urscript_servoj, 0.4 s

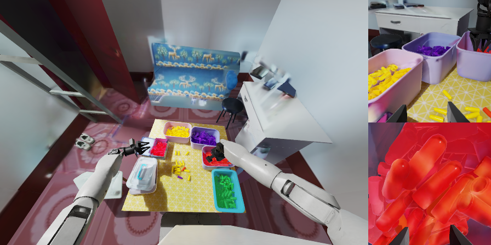R joints -29 -32 60 68 43 -2 64, 527 -195 94, 0 1 -100, 86 51 0, 34. L joints 9 35 -15 -56 35 -27 75, 554 317 254, 37 -92 -9, -93 -37 -1, 34. Torso joints -268. Base. Camera 159 61 1003, 63 0 -78, 0 -100 0
servoj([-0.5023, -0.5604, 1.0552, 1.1894, 0.7510, -0.0358, 1.1175]) # right
rq_move(158) # right
servoj([0.1560, 0.6053, -0.2607, -0.9728, 0.6144, -0.4664, 1.3069]) # left
rq_move(160) # left
set_torso([-0.268])
set_base([0.000, 0.000, 0.0000])

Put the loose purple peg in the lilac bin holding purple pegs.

servoj([-0.5008, -0.5827, 1.0449, 1.2432, 0.7451, -0.0586, 1.1572]) # right
rq_move(153) # right
rq_move(156) # left
set_base([0.000, 0.000, 0.0001])
